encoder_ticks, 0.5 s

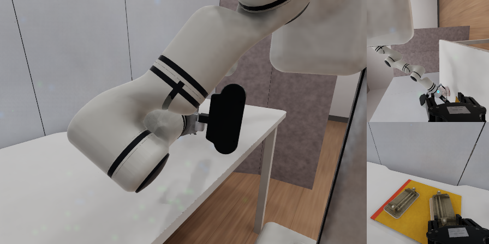R joints 70 120 -3 39 4 -36 -64, 508 -16 38, 75 16 -65, 32 -94 14, 45. L joints 1 -97 95 26 52 107 59, 186 199 167, 36 -93 -8, 5 10 -99, 61. Camera -87 619 287, 57 -76 -32, -80 -60 0
2843,3417,2016,2491,2096,1644,1315,45,2063,940,3128,2345,2635,3264,2714,61

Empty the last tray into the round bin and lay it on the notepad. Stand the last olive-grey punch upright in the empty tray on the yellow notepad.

2824,3445,2007,2435,2062,1674,1337,0,2063,940,3128,2345,2635,3264,2715,62
